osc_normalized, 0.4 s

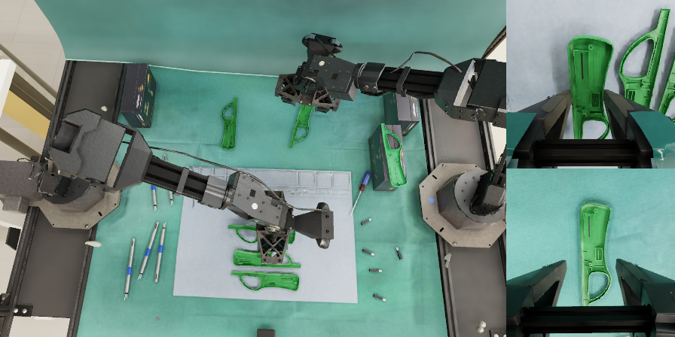R 238 -83 64, 21 -5 -98, -24 -97 -1, 49. L -91 -3 39, 0 0 -100, -100 -1 0, 30. Camera -236 27 890, 33 2 -94, 5 -100 0

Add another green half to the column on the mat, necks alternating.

[0.002, -0.001, -0.192, -0.009, -0.003, -0.014, -0.53, -0.015, -0.052, -0.067, 0.000, 0.000, 0.000, 0.41]
